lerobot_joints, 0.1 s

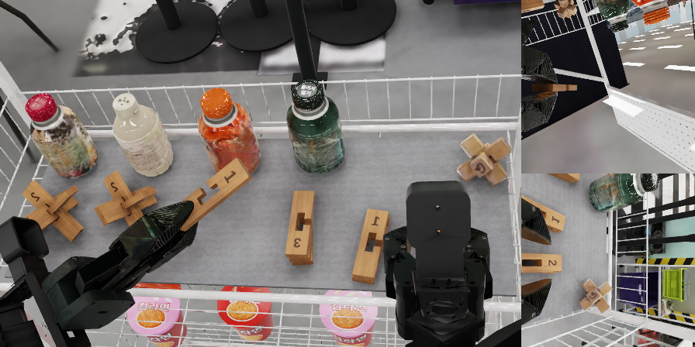R joints -14 -44 43 -105 -64 22 -42, 549 -205 62, 82 3 -57, 4 -100 0, 41. L joints -24 31 -54 -63 107 15 -58, 505 39 163, 48 -79 37, -41 17 90, 8. Camera 151 -202 733, 56 24 -79, 14 -97 -19
{"right_j1.pos": -14.3, "right_j2.pos": -44.1, "right_j3.pos": 42.8, "right_j4.pos": -105.0, "right_j5.pos": -64.3, "right_j6.pos": 21.8, "right_j7.pos": -42.2, "right_grip.pos": 44, "left_j1.pos": -23.6, "left_j2.pos": 30.6, "left_j3.pos": -53.7, "left_j4.pos": -63.0, "left_j5.pos": 106.9, "left_j6.pos": 15.3, "left_j7.pos": -58.2, "left_grip.pos": 8}

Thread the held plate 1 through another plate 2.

{"right_j1.pos": -13.9, "right_j2.pos": -42.7, "right_j3.pos": 44.0, "right_j4.pos": -101.5, "right_j5.pos": -61.9, "right_j6.pos": 19.4, "right_j7.pos": -40.1, "right_grip.pos": 44, "left_j1.pos": -23.6, "left_j2.pos": 30.6, "left_j3.pos": -53.7, "left_j4.pos": -63.1, "left_j5.pos": 106.9, "left_j6.pos": 15.3, "left_j7.pos": -58.2, "left_grip.pos": 0}
